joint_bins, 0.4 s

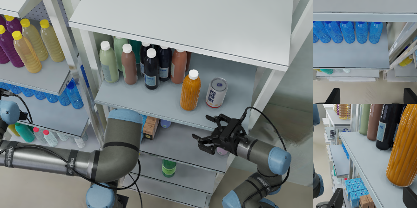R joints -39 -44 -130 -30 104 -13, 284 -44 487, 39 84 -37, 92 -37 12, 84. L joints 11 -75 -93 -107 62 101, 190 670 410, 49 -1 -87, 1 -100 1, 88. Camera -245 -25 1505, 49 13 -86, 26 -96 0

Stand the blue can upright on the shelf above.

203 140 121 73 85 121 244 128 128 128 128 128 128 255
